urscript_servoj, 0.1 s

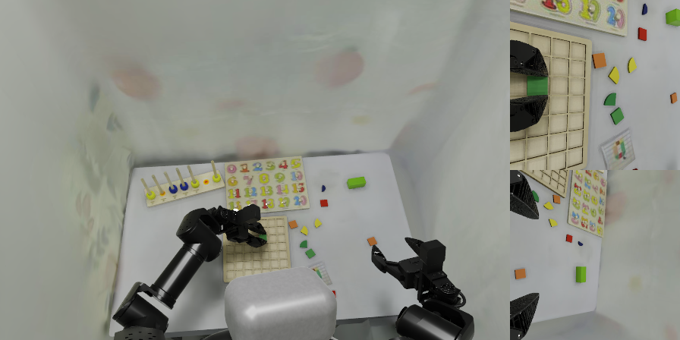R joints 18 -6 -28 -153 17 70 60, 379 -335 245, 79 22 -57, 26 -97 -2, 92. L joints -26 20 -36 -81 -16 27 -64, 458 20 24, 6 -63 -77, -100 -10 1, 23. Camera 3 19 1287, 50 3 -87, 3 -100 -1
servoj([0.3173, -0.1042, -0.4965, -2.6710, 0.3013, 1.2241, 1.0403]) # right
rq_move(0) # right
servoj([-0.4451, 0.3521, -0.6281, -1.4164, -0.2846, 0.4675, -1.1193]) # left
rq_move(191) # left

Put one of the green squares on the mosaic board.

servoj([-0.4489, 0.3500, -0.6300, -1.4195, -0.2867, 0.4671, -1.1174]) # left
rq_move(221) # left
